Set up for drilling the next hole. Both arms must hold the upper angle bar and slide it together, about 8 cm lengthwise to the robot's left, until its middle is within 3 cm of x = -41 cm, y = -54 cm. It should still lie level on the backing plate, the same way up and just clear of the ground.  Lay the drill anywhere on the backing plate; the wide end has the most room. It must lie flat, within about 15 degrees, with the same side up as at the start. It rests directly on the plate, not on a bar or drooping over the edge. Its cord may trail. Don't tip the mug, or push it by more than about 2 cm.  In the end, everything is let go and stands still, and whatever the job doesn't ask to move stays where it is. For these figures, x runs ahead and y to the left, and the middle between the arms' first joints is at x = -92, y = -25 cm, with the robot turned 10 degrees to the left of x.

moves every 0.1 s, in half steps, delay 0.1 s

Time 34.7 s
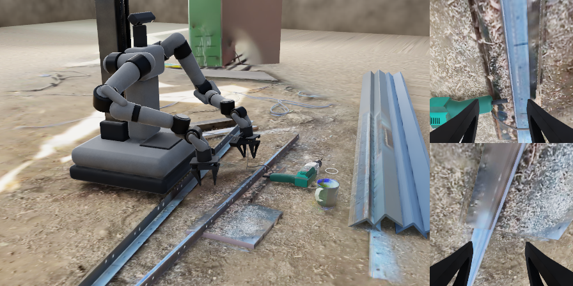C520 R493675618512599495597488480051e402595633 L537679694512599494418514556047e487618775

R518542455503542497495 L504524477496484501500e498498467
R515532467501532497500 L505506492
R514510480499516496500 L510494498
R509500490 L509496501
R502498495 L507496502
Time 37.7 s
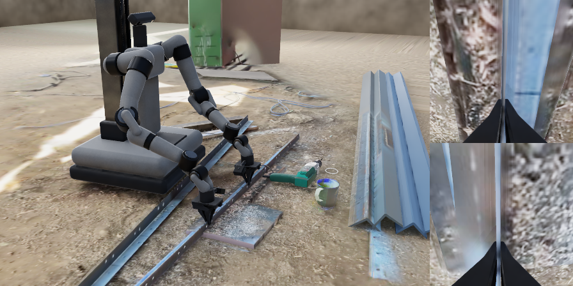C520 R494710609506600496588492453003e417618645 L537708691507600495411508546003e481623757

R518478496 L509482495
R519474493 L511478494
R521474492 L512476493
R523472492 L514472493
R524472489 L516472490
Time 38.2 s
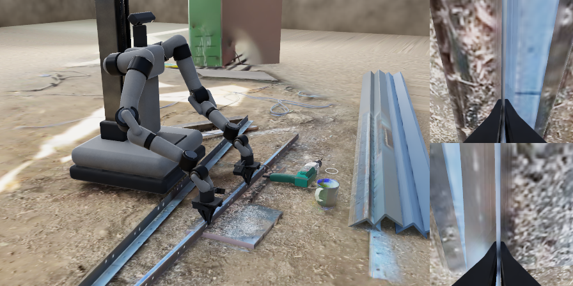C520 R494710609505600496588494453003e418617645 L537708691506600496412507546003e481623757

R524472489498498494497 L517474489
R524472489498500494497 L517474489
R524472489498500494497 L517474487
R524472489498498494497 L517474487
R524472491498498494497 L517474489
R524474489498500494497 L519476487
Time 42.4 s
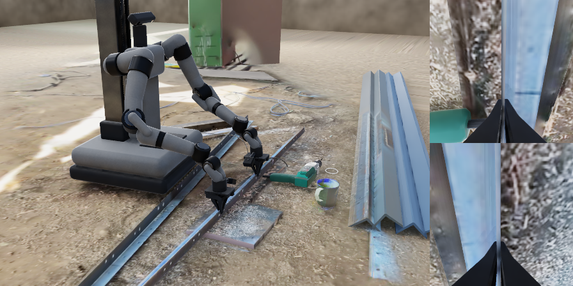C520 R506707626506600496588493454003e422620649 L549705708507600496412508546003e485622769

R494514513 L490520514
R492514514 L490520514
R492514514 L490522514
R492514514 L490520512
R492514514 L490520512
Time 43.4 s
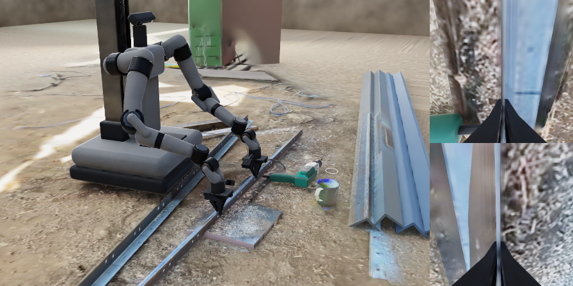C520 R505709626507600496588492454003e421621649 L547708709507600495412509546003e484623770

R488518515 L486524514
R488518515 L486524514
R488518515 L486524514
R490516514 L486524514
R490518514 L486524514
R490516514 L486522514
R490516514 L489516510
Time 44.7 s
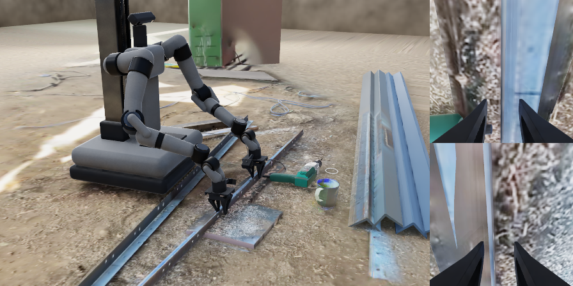C520 R507709627510599495588489453030e421622649 L547708709508600494412510546031e484623771

R486510503
R491468499501502502500 L500462500498496501500
R495428498500504500500 L503424501498494501500
R495414493500512494509 L508418504495484498507
R493420486501520491509 L515428507492474495507
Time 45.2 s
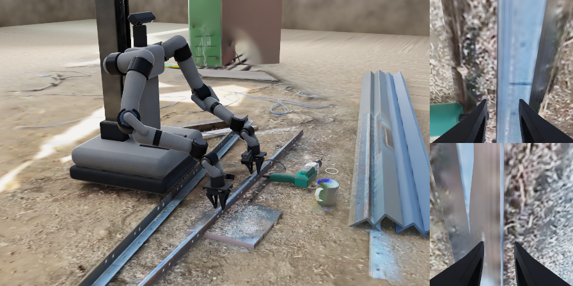C520 R505701628509600496587490452032e417620647 L547701710509599494410511542032e483624775

R484434480501532487514 L515456512485460495506
R479448482505542483510 L517472511481450494500
R478454487506546481515 L514486510478446493500
R479456484505548479510 L514488503478444493500
R482458485503544480515 L515482494476444492505
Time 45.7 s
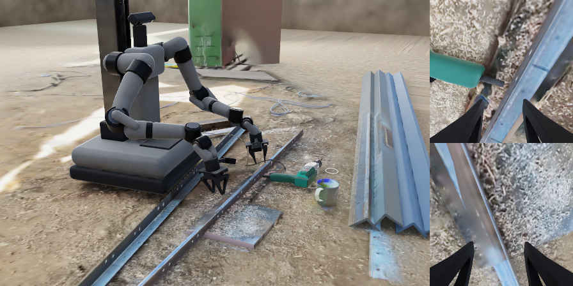C520 R503684624522597494565480426053e408618644 L553691713521597487402521502038e480627777

R483464489505540483510 L518480496475444490505
R485476495504532488508 L516486498475446490505
R492480496502524489500 L513492500474446493500
R497492503502512493500 L512496498469448492505
L511500494465450492500
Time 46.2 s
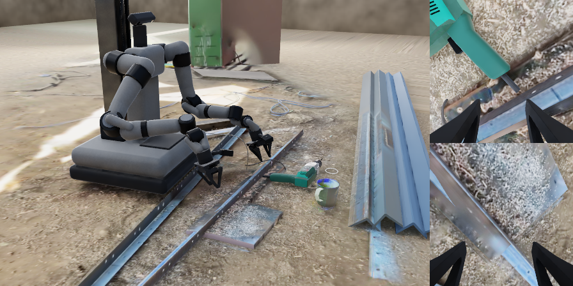C520 R499676620532594487539475411066e403623646 L559687715539590481416526451045e470635767

L508508493461454493505
L509512490459456492500
L510510492460458491505
L508508493462460490500
L508506493469470492500
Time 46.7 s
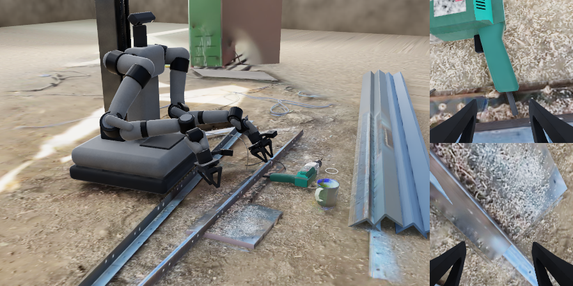C520 R499676621532594487538475411066e402623647 L563688715555579474445511417052e457640751

L507504495475476496500
L505500496487488499500
L500498496495496498500
L500498496
hold
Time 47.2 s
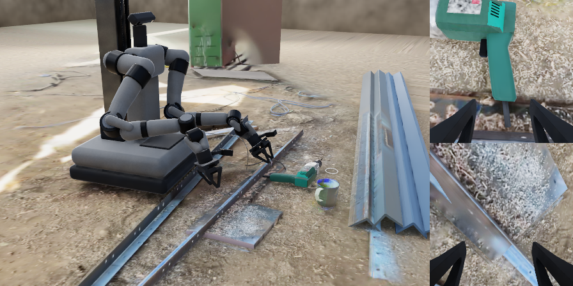C520 R499676621532594487538475411066e402623647 L564689715562574472457501410052e452639744

L501496497
L503494497
L502496499
hold
L521520492497496499500
L539544484497492497500
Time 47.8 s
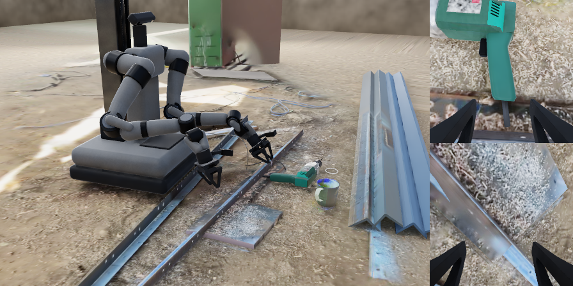C520 R499676621532594487538475411066e402623647 L565690715563573472458500409052e453638743

L539558479499492496500
L543540473497494492500e561472503
L537532480497496492500e561474514
L531532493
L517534505
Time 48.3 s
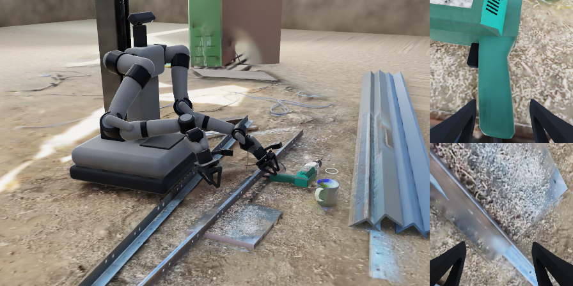C520 R499676621532594487538475411066e402623647 L573703710567570473464499407052e464632742

L508526499
L507518502
L509512501
L506508504
L506504504
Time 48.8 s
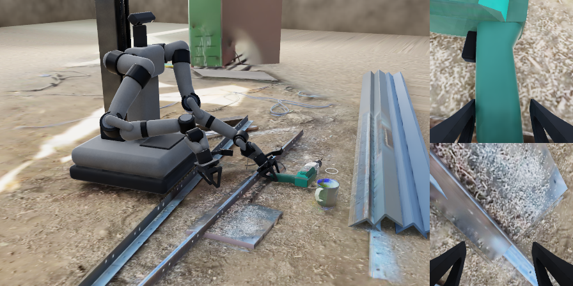C520 R499676621532594487538475411066e402623647 L573710710566570474463500407052e473628744

L505500502500498500460
L506498504500498500460
L504498500500500500460
L504498500500500500460
L504496500500502500460
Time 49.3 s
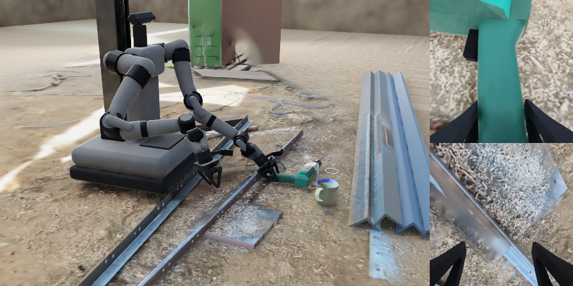C520 R499676621532594487538475411066e402623647 L574711710567570474465500406042e475626745

L503496501e498504507
hold
L504500505
hold
L503496501
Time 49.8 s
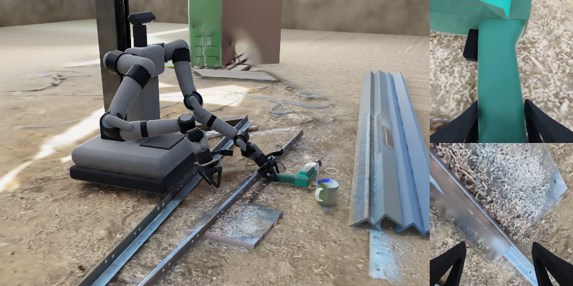C520 R499676621532594487538475411066e402623647 L574711710567570474464499407042e475626745

L503496501
L503498501
hold
L503498501
L503498503
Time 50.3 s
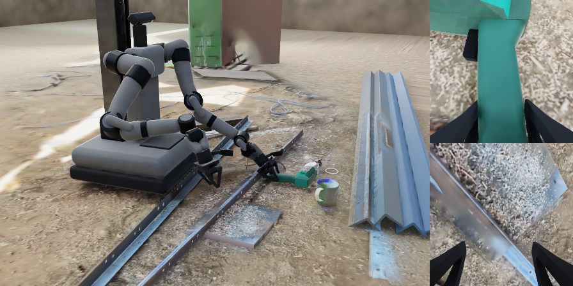C520 R499676621532594487538475411066e402623647 L574711710566570474464499407042e475627745

L501500504
L500486504
L496474506503498503490
L493462505504498511490
L485466499508500521490
L477470502509502524490
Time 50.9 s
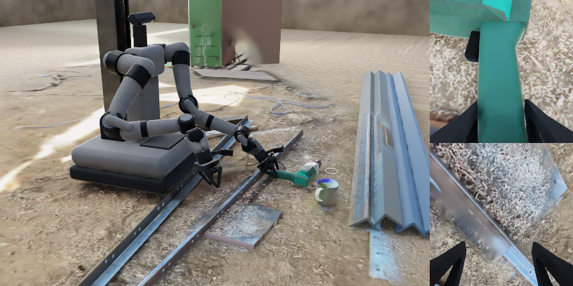C520 R499676621532594487538475411066e402623647 L573706712562575476464499407042e469630744

L469472497509504524490
L460478491508506521490
L450486486506508517490e483516511
L446496475503508514490e478520510
L448502468500506511490
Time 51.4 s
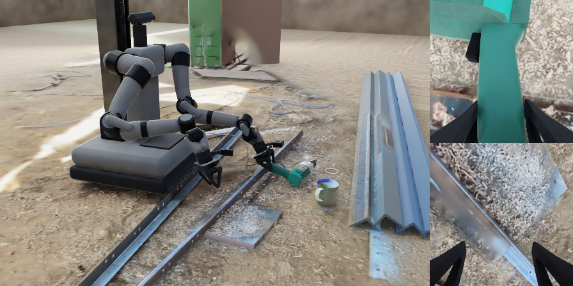C520 R499676621532594487538475411066e402623647 L566699713548586482461503408042e467632744

L449504453496504508490
L451502441496504506490
L451502431496504506490
L454498421494504507490
L454496417491506505490
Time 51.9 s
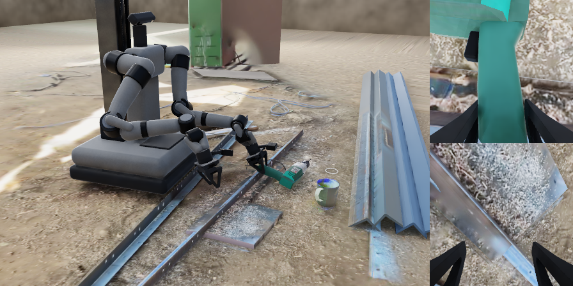C520 R499676621532594487538475411066e402623647 L557700708546588485461505408042e462634742

L456494414491506503490e487496481
L453496413491506503490
L453498413489506506490
L451496414489506506490
L449496412489506504490
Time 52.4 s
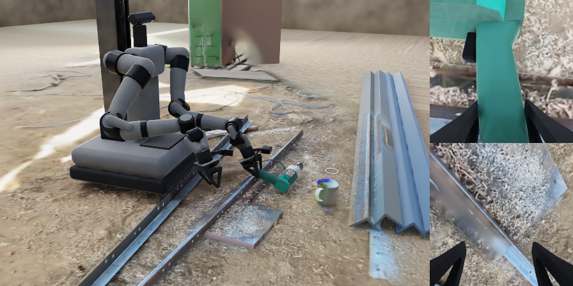C520 R499676621532594487538475411066e402623647 L549700697545588487461506408042e458633738

L448496417489506504490
L450496427489506504490
L453498436491506503490
L453498443491506503490
L459502453491504503490
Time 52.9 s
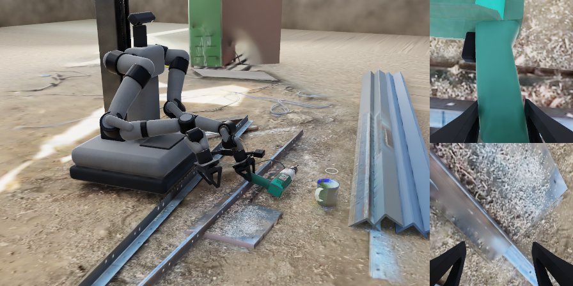C520 R499676621532594487538475411066e402623647 L540700687545588485460505409042e453633734

L464504460491504505490
L473510472491504505490
L475514479491504505490
L477512479491504505490
L477510479492504507490
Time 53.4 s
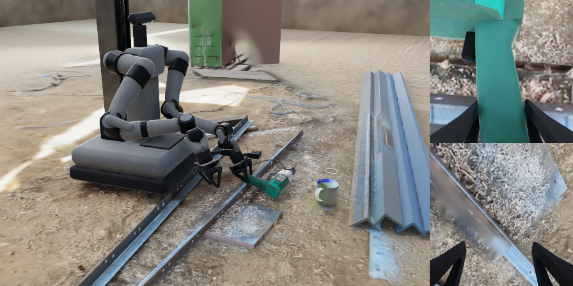C520 R499676621532594487538475411066e402623647 L538700685546587484460505409042e451634734

L477510479492504507490
L477510479492504507490
L477510479492504507490
L479510478494504507490
L479510478494504507490
L479510478494504507490
L478510476494504507518
L479508478494504507518
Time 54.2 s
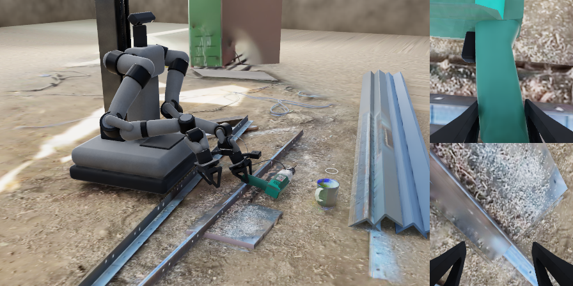C520 R499676621532594487538475411066e402623647 L538701685547587484460505409042e450634734

L479508478494504507516
L493502492
L494502496
L494502496
L495504498
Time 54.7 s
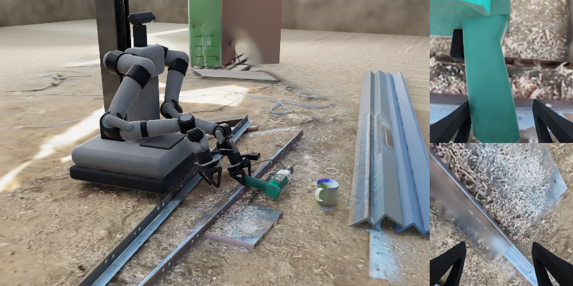C520 R499676621532594487538475411066e403624647 L535701683544588481458502409058e450634734

R511500519504504499500 L502468510506508511508
R525500538505510496500 L509432524514514516508
R544500567507516491500 L541410549515514505510
R559492574506520487500 L571406572514512493506
R571490593510522486500 L573432599515512488508
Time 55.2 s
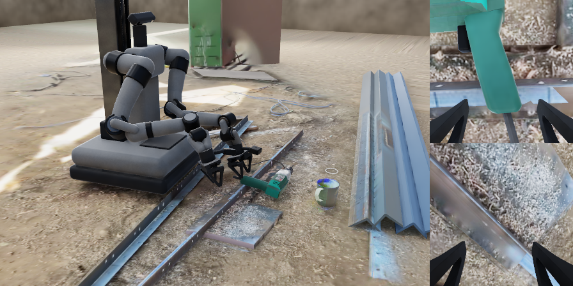C520 R504678631534594489529479407066e408628652 L535691686532593482449501414069e455634738

R573490599510526486500 L572448614513510484506
R573492601510526486500 L577450623512510481508
R575496605512526487500 L577448623512512481506
R572500602514526486500 L580442620511512479508
R569506600514526486500 L578442620513510478506
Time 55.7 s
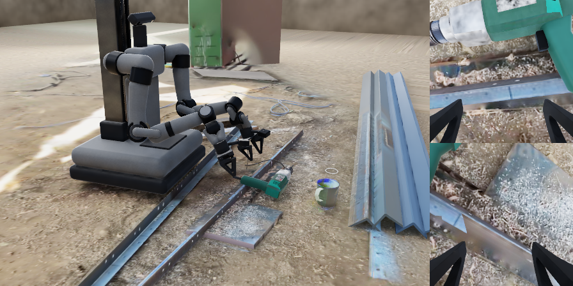C520 R521677655541590488505485401066e424638673 L548681711537592484440511421080e467637760

R561522595517528489500 L573446612511510479508
R558532594520526491500 L570448604510510481505
R558526581519526489500 L558454583507508485500
R553526570517524489500 L549458563505504485500
R542524555514518493500 L531468531504502488500
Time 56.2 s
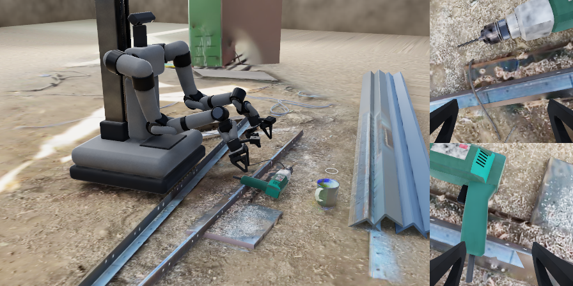C520 R535682676547588490481499402066e438640703 L560673734544589487435521427088e474633782

R531518544511514494500 L519476512503502490500
R516508522505508496500 L517478505502500493500
R507502508 L518478502500500494500
L516480503502500493500
L516480503502500493500
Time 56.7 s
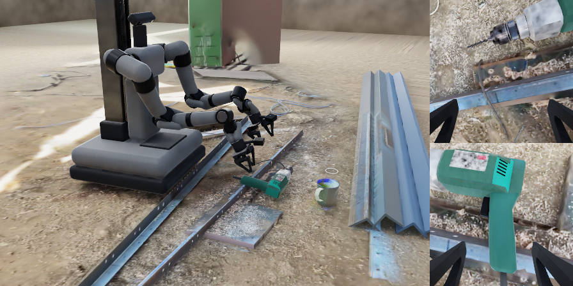C520 R540685683549587491473505404066e442636715 L562672736545588487435522428088e475632784

L515486505502500493500
L510488505
L503494503
hold
hold
